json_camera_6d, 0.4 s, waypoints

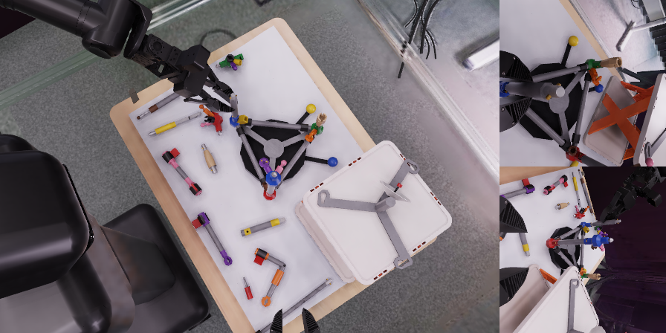R 81 284 784, -3 -75 67, 100 -3 1, 38. L -49 -152 1020, 72 42 55, -35 91 -23, 16. Camera 1102, 0 -25 -97
{"right": {"position": [0.081, 0.284, 0.784], "rotation": [-0.016, -0.666, -0.746, 1.000, -0.030, 0.006], "gripper": 0.038}, "left": {"position": [-0.049, -0.152, 1.020], "rotation": [0.600, 0.031, -0.800, -0.353, 0.907, -0.229], "gripper": 0.016}}

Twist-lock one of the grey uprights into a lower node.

{"right": {"position": [0.081, 0.283, 0.784], "rotation": [-0.014, -0.666, -0.746, 1.000, -0.029, 0.007], "gripper": 0.040}, "left": {"position": [-0.049, -0.150, 1.029], "rotation": [0.599, 0.032, -0.800, -0.355, 0.906, -0.229], "gripper": 0.001}}
